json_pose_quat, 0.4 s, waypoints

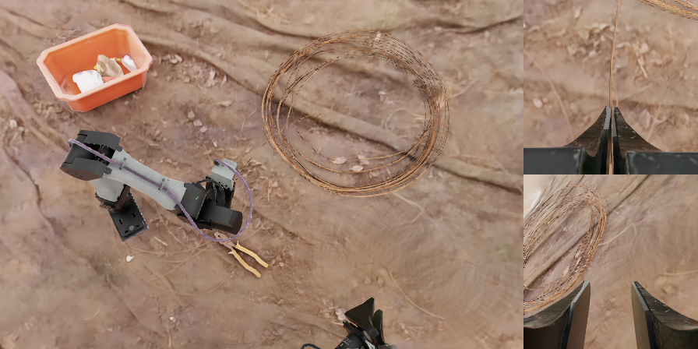R 443 -299 260, 97 22 -2, 17 -81 -57, 36. L 296 164 199, 72 44 -53, 56 -82 8, 1. Camera 161 -242 1381, 18 32 -93, 87 -50 0
{"right": {"position": [0.443, -0.299, 0.260], "rotation": [0.281, -0.703, 0.134, -0.639], "gripper": 0.036}, "left": {"position": [0.296, 0.164, 0.199], "rotation": [0.110, -0.830, -0.278, -0.471], "gripper": 0.001}}

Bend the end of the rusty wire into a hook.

{"right": {"gripper": 0.035}, "left": {"position": [0.291, 0.177, 0.207], "rotation": [0.135, -0.830, -0.263, -0.472], "gripper": 0.000}}
